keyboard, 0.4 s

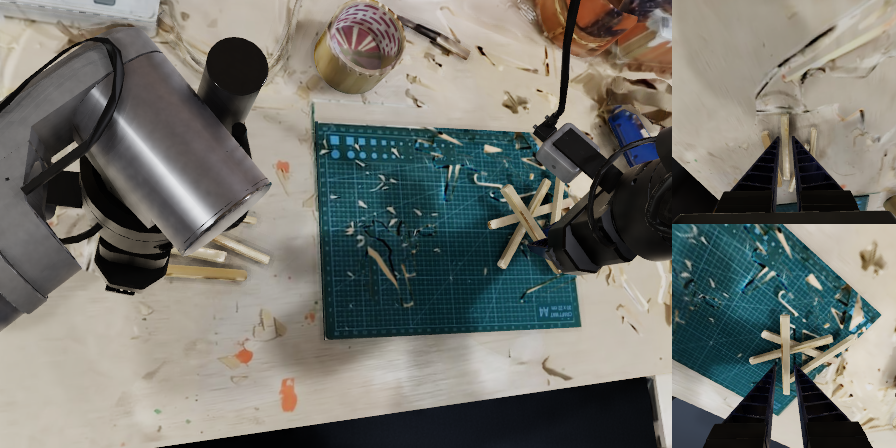R 470 675 164, -9 99 9, 75 0 66, 26. L 47 689 137, 0 100 0, 15 0 99, 19. Camera 703, 32 92 22, 95 -33 0

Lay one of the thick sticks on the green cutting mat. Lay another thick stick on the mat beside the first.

R> r1 x26 L> d1 x19
